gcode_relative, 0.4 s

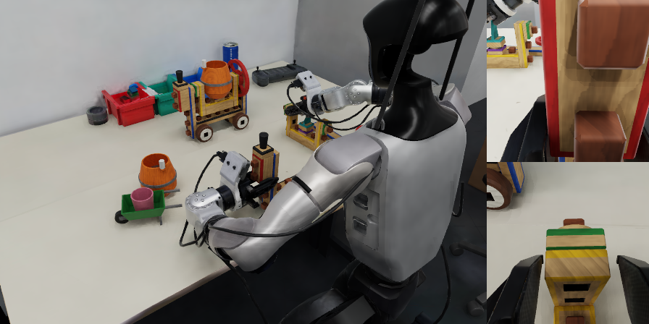R 444 -166 85, 86 2 -51, 2 -100 0, 45. L 212 116 105, 1 -100 2, -100 -1 -1, 31. Camera -325 574 625, 67 -49 -57, -59 -81 0

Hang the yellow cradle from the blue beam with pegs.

T1 G91 G1 X-0.3 Y0.2 Z-0.7 A-0.5 B-0.5 C0.0 S0.0
T2 G91 G1 X0.0 Y0.0 Z0.0 A0.0 B0.0 C0.0 S0.0
